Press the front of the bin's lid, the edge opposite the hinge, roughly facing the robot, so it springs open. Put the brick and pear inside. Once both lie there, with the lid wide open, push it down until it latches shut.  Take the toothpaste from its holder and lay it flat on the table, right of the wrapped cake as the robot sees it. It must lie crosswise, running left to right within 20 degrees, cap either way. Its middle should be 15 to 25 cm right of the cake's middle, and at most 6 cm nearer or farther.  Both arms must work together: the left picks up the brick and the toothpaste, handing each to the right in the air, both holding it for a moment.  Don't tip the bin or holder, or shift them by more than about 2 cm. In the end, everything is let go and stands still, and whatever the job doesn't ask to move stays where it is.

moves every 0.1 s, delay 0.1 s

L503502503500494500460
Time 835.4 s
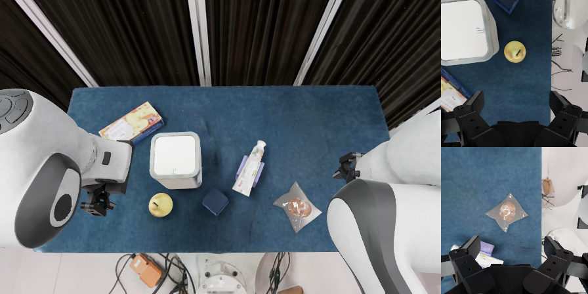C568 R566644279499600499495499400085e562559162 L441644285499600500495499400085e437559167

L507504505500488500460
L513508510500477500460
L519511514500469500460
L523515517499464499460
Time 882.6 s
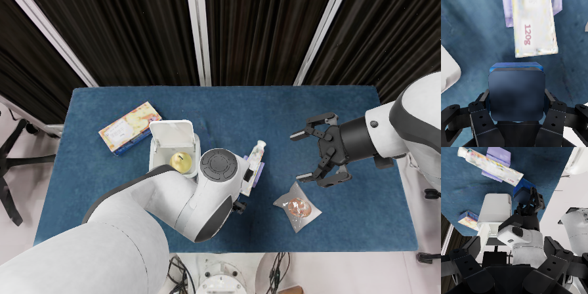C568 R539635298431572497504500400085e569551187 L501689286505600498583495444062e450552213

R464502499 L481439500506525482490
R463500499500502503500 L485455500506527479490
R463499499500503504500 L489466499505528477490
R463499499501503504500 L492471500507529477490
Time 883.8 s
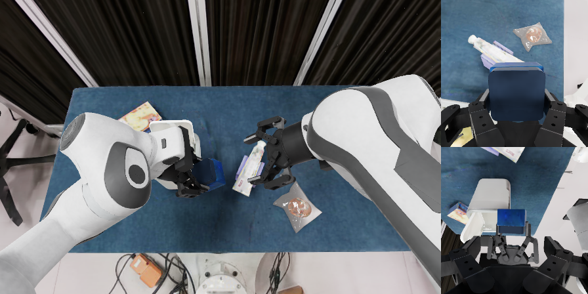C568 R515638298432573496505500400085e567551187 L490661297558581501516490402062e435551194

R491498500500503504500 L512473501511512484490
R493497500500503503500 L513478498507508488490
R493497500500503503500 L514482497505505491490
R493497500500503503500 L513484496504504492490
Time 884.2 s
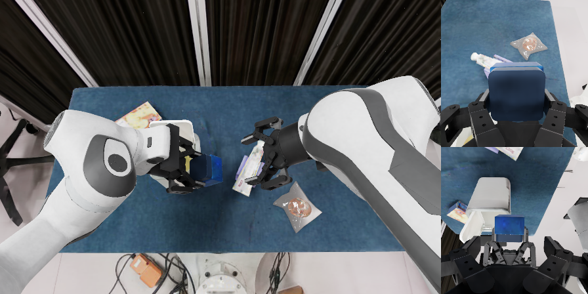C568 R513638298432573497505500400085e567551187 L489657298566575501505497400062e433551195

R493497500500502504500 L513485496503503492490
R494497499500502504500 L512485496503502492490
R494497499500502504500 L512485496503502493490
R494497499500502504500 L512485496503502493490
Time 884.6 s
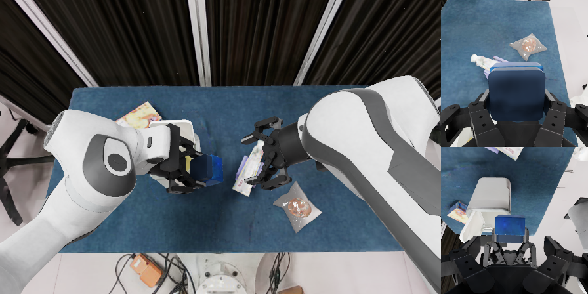C568 R513638298432573497505500400085e567551187 L489657298566575501504498400062e433551195

R494497499500502504500 L512486496503502493490
R494497499500502504500 L511486496503502493490
R495497499500502503500 L511486497503502493490
R497498499 L511486497503502493490
R499498500 L511486497502502493490
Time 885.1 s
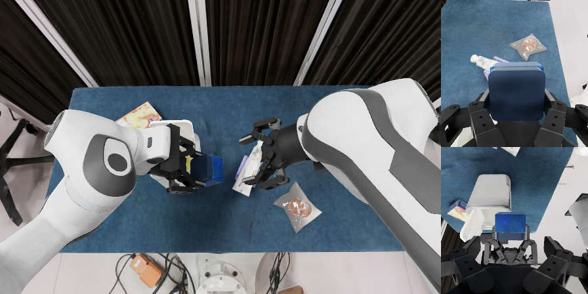C568 R512638298430571497503499400085e567551187 L489657298566575501504498400062e433551195

R500498500 L511486497502502493490
R500498500 L511486497502502493490
R500498500 L511486497502502493490
R500498499 L511486497502502493490
R500498499 L509487497502501494490
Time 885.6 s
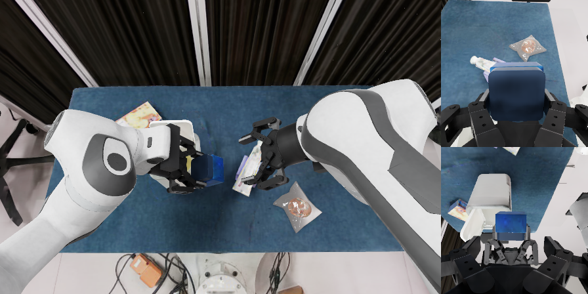C568 R512638298430571498503499400085e567551187 L491656298568573501503498400062e432551195

R500498499 L506490497502501496490
L503494497
L502496498
L501498498
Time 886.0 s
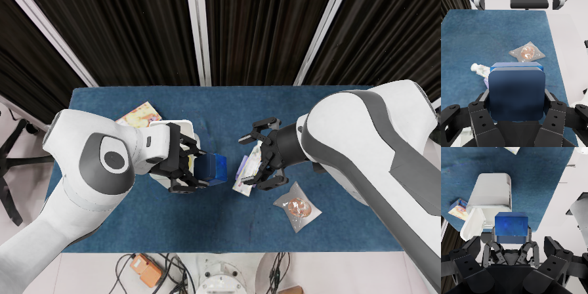C568 R512637298429571498503500400085e567551187 L492654298570571501502499400062e432551194

L501498498
L501498498
L501498498
L501498498
L501498498
L501499498
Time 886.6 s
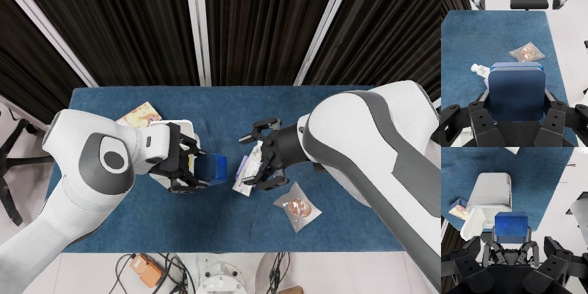C568 R512637298429571498503500400085e568551187 L492654298570571501502499400062e432551194

L500499498
L500500498
L500501498
L500501498
L500501498
R494506501 L500501497
R488512502 L500501497
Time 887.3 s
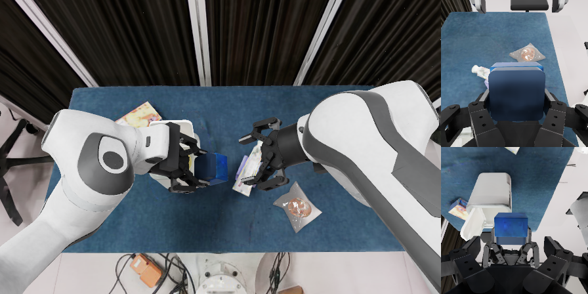C568 R512637298429571498502500400085e568551187 L492653298571571501502500400062e432551194

R480521502 L500501497
R474529503 L500502498
R472533504 L500502498
R472535505 L500502498
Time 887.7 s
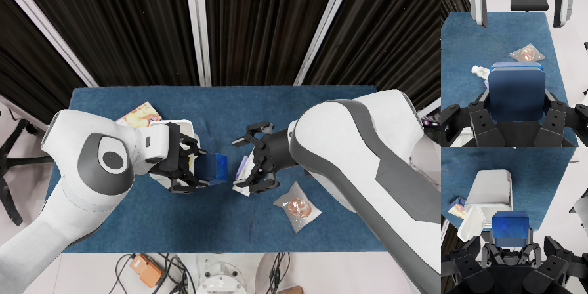C568 R506641297429570500500500400085e567551188 L492653298571571501502500400062e432551194

R478531507500497499500 L499501498
R483526507500497499500 L499501498
R488520508
R491515508
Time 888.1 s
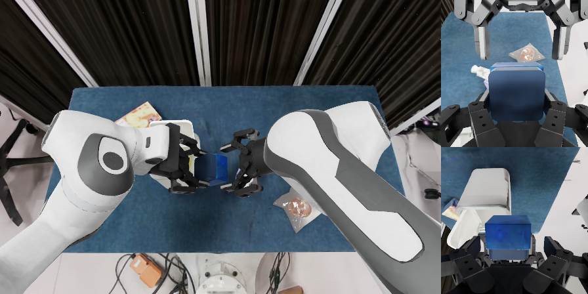C568 R500648296429570499501499400085e566551192 L492653297571571501502500400062e432551193

R493511507
R494509507
R495508507
R495508507
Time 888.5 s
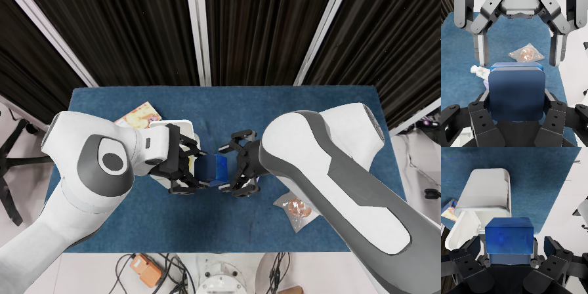C568 R500648296429570499501499400085e565550193 L492653297571571501502500400062e432551193

R495508507
R495508507
R496507507
R497505507
R499502506
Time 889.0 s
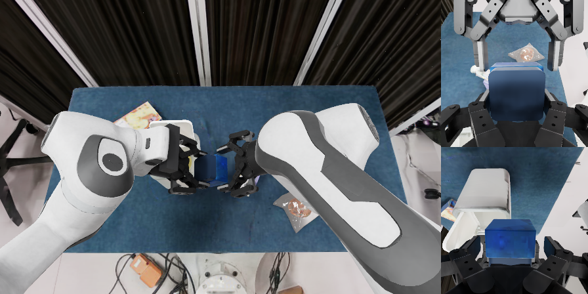C568 R498651297429571498503500400085e565550195 L492653297571571501502500400062e432551193

R500499504
R502498502
R502497500
R503497499
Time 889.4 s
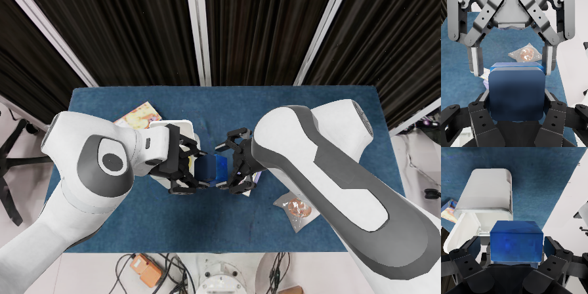C568 R498651299430571498503500400085e564550198 L492653297571571501502500400062e432551193

R503497498
R503497498
R503497498
R503497498
R503497498
R503497498
R502497498
R501497497
R500497497
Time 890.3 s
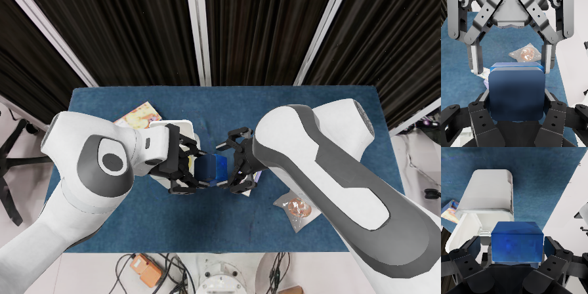C568 R498651299430571498503500400085e564550198 L492653297571571502502500400062e432551193

R500497496
R500496496500500501460
R501496496500500501460
R501496496500500501460
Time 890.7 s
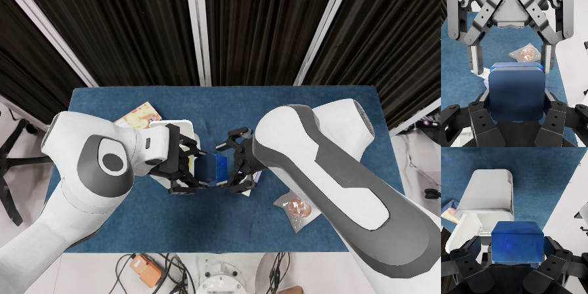C568 R498651299429571498503499400069e564550198 L492653298570571502503500400062e432551193

R501496497501500501460 L502500498
R502496498501500500460 L503500496
R502496498501500500460 L503500496
R502496498501500500460 L503500496
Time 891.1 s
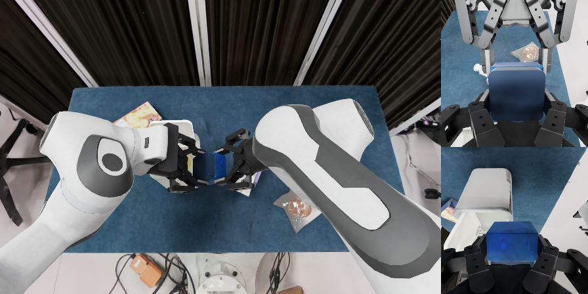C568 R498651298429571497503499400062e564550197 L491653298570571503504501400062e432551193

R502496498 L503500496
R502496498 L503500496
R502496498 L503500496
R502496498 L503500496
R502496498 L503500496
R502496498 L503500496
R501496499 L502500497
R500497500 L501500498
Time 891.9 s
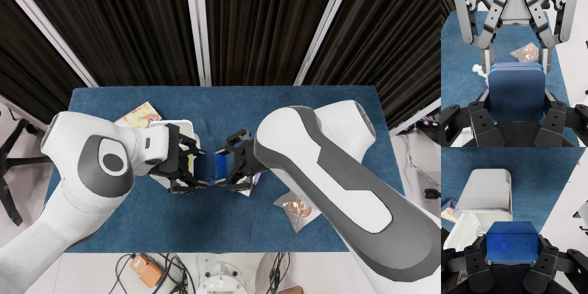C568 R499651298429571498503500400062e564550197 L492653298570571502503500400062e432551193

R500497501
R499497502
R499497502
R499497502
R499497502
R499497502
R499497502
R499498502 L500501499500500500523
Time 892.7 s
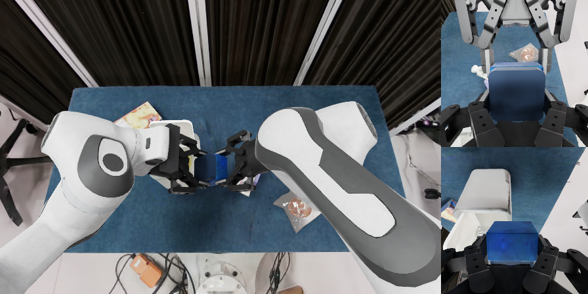C568 R499651297429571498503500400062e564550196 L492653297571571502502500400062e432551193

R499498502 L500501499500499500523
R499498502 L490492499500499500523
R499499501 L480482501501499500516
R500502500 L457470507500496503500
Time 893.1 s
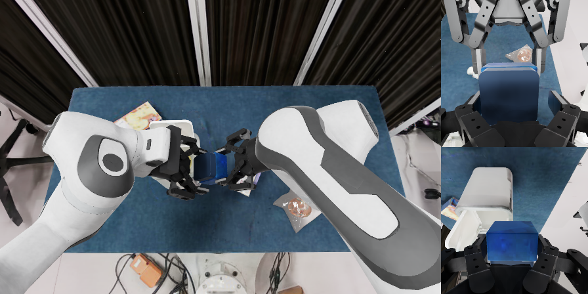C568 R499649298429570499504502400062e564550196 L493653295572570499500498400084e432551192

R501504500 L437460510499494506500
R498506502502498497490 L421466518495487512500
R495508502505494494490 L414475524492482517500
R488510503511487490490 L413489529490478521500
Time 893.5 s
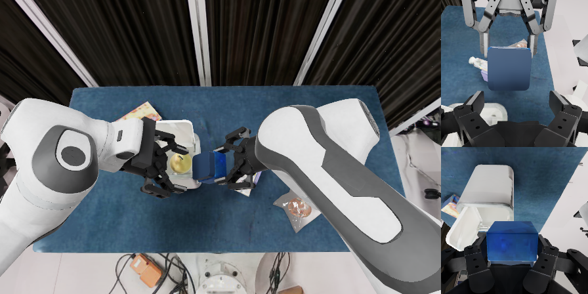C568 R498648299429570499505504400062e564550195 L478646295568573497504493400085e431552187

R482512502515481485490 L415499533489476524500
R477512503517476483490 L415505536489475525500
R474513504517474482490 L415508538489475525500
R473514506516473482490 L415510540490474525500
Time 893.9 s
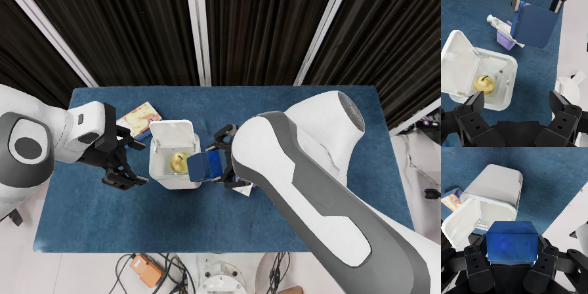C568 R493647299440580500528521406062e563550195 L450646300549587500530483406085e434552187

R474517509515472482490 L415511542491474526500
R474520511514471482490 L423509541493476524500
R474521512512471482490 L430507540496478522500
R473521513511470482490 L445505537499482518500
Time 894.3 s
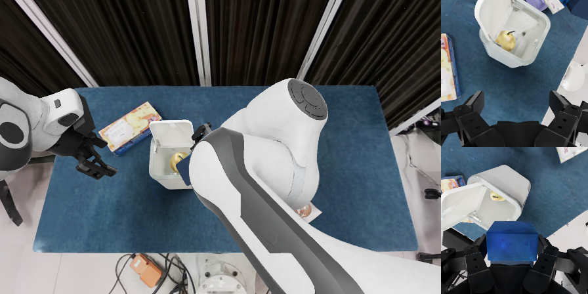C568 R487647300455589501557530423062e560550197 L428650304530595497554481418085e436551194

R472521513510470483490 L456503534501486515500
R471520513509469483490 L470500529503491511500
R471520512507468483490 L480497526504494508500
R471519511505468482490 L486496524504496507500
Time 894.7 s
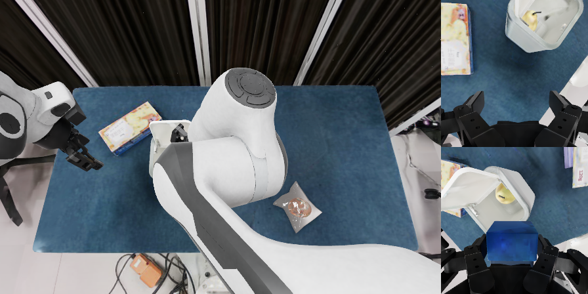C568 R480648302470595502581527449062e557551203 L420652307523597496562482424085e436550199

R472519509503468482490 L488495522505496506500
R472519511502467482490 L488495522505497506500
R472519512501467482490 L488495521505497506500
R475522517499470483490 L488496521505497506500
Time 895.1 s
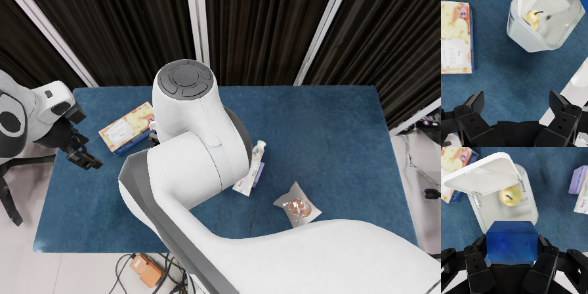C568 R474649304484599502596516476062e553552210 L420652307522597496563483424085e436550199

R476525520498474485490 L488496521505497506500
R482528524497482489490 L488495521505497506500
R487531526497489492490 L488495521505497506500
R492527520497494494490 L488496521505497506500
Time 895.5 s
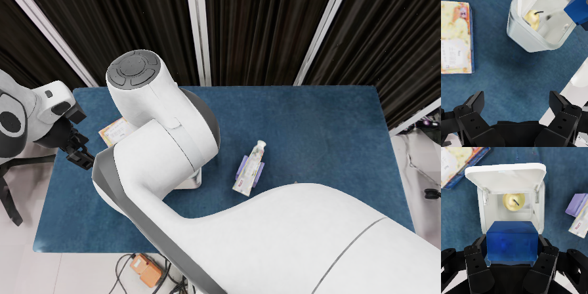C568 R468651309496600502600504501062e548555220 L420652307522597496563483424085e436550199

R496523513497497495490 L488495521505497506500
R499518507497498496490 L488495521505497506500
R500514503498499496490 L488495521505497506500
R501513502498499496490 L488495521505497506500
